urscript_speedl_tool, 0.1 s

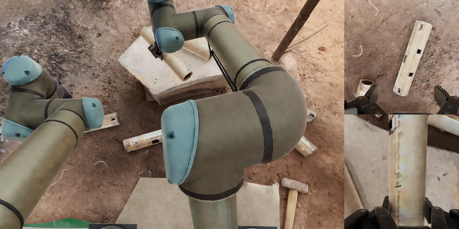R -51 738 567, -1 100 7, -79 4 -61, 53. L -378 733 306, -3 100 6, -55 -7 83, 88. Camera 824, -3 93 37, 100 4 0

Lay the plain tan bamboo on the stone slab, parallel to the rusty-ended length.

speedl(in_tool([-0.003, 0.040, 0.041, -0.10, 0.11, -0.75]), a=5) # right
rq_move(217) # right
speedl(in_tool([0.025, 0.071, 0.239, 0.09, 0.26, 0.63]), a=5) # left
rq_move(0) # left
